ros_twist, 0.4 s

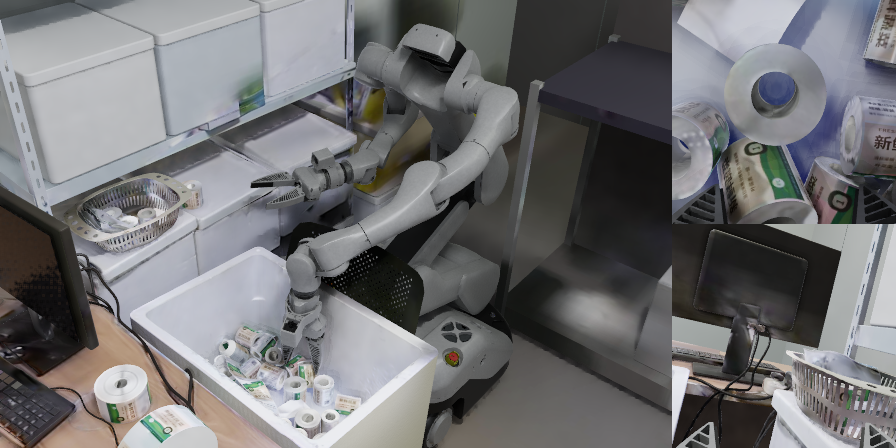R 414 -230 365, 97 -25 5, -26 -94 23, 77. L 578 66 65, 1 -6 -100, 37 -93 6, 71. Camera 1482 1007 1381, -61 -56 -56, -67 74 0

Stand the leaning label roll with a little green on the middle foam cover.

right_twist: {linear: {x: -0.027, y: 0.105, z: 0.017}, angular: {x: -0.10, y: 0.01, z: 0.27}}
right_gripper: {position: 0.077}
left_twist: {linear: {x: -0.001, y: 0.010, z: -0.020}, angular: {x: 0.00, y: 0.00, z: 0.00}}
left_gripper: {position: 0.071}
